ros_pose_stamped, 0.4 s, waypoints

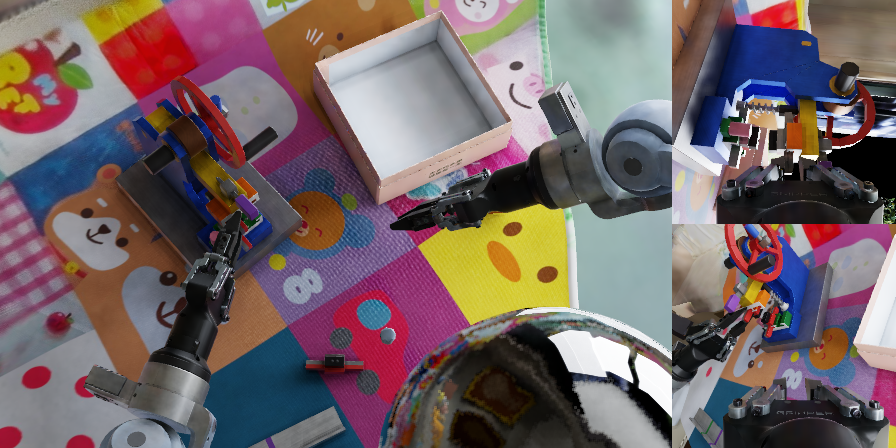R 386 -145 122, 30 76 -58, 45 -65 -62, 21. L 461 32 124, 76 -65 -3, 8 4 100, 17. Camera 33 93 1113, 35 -15 -92, -40 -92 0
right_pose: {position: {x: 0.3860, y: -0.1452, z: 0.1222}, orientation: {x: -0.876, y: -0.149, z: -0.235, w: 0.393}}
right_gripper: {position: 0.0210}
left_pose: {position: {x: 0.4608, y: 0.0321, z: 0.1241}, orientation: {x: 0.641, y: 0.325, z: 0.263, w: 0.643}}
left_gripper: {position: 0.0167}

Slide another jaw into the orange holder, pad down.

right_pose: {position: {x: 0.3817, y: -0.1976, z: 0.1038}, orientation: {x: -0.869, y: -0.226, z: -0.257, w: 0.357}}
right_gripper: {position: 0.0235}
left_pose: {position: {x: 0.4505, y: 0.0382, z: 0.1224}, orientation: {x: 0.642, y: 0.325, z: 0.260, w: 0.644}}
left_gripper: {position: 0.0165}
